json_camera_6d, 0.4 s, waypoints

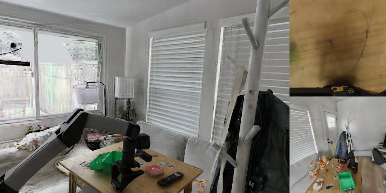R -120 379 827, -10 99 10, 58 14 -80, 74. Camera 502, 5 -99 -12
{"arm": {"position": [-0.120, 0.379, 0.827], "rotation": [0.809, 0.025, 0.587, 0.579, 0.136, -0.804], "gripper": 0.074}}

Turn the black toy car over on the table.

{"arm": {"position": [-0.120, 0.379, 0.827], "rotation": [0.809, 0.025, 0.588, 0.580, 0.136, -0.803], "gripper": 0.062}}
